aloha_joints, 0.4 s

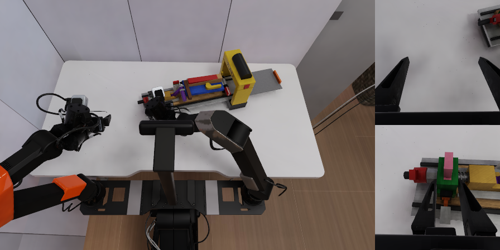R joints 60 122 -76 -14 -36 22, 345 72 101, 84 31 -46, 32 -95 -5, 29. L joints -34 59 -48 29 26 -22, 223 275 184, 76 -2 -65, -1 -100 3, 96. Camera -178 -37 896, 46 -2 -89, -1 -100 2
[-0.592, 1.031, -0.845, 0.515, 0.452, -0.380, 0.99, 1.054, 2.128, -1.325, -0.252, -0.636, 0.386, 0.29]

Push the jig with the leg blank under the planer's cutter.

[-0.592, 1.031, -0.845, 0.515, 0.452, -0.380, 1.00, 0.968, 2.043, -1.166, -0.322, -0.627, 0.345, 0.00]
